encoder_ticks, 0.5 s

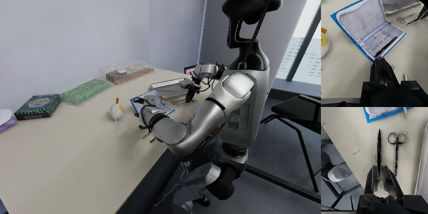R joints -23 -51 18 -33 -6 76 69, 228 -162 20, 19 33 -92, 85 -52 -1, 7. L joints -35 62 -38 -9 -45 28 -30, 300 86 30, 38 -70 -61, -87 -49 2, 0. Camera -26 552 442, 44 -73 -53, -86 -52 0
1791,1464,2247,1668,1980,2916,2836,7,1650,2750,1617,1950,1531,2362,1702,0

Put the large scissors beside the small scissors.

1799,1465,2247,1667,1975,2919,2835,0,1650,2750,1613,1950,1535,2362,1703,0
